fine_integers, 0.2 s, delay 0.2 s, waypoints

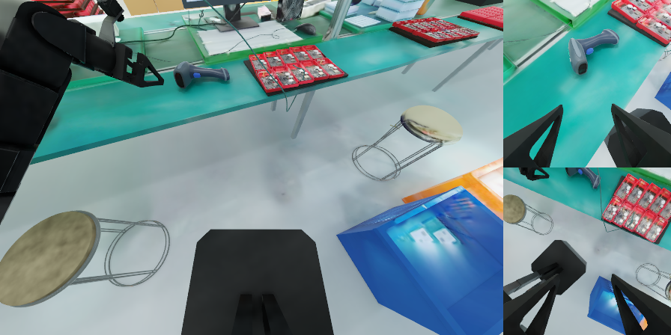R 482 -139 329, 21 31 -93, 72 -69 -6, 79. L 618 303 96, 60 -29 -74, -44 -90 0, 74. Base. Camera 217 25 305, 50 0 -87, 0 -100 0
48243,-13883,32917,-26736,-11216,-4727,7920,61814,30325,9603,27233,-6265,10442,7394,0,0,0

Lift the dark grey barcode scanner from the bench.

48265,-13966,32928,-26732,-11103,-4889,8000,61776,30242,9589,27168,-6280,10483,7520,1275,-1529,212
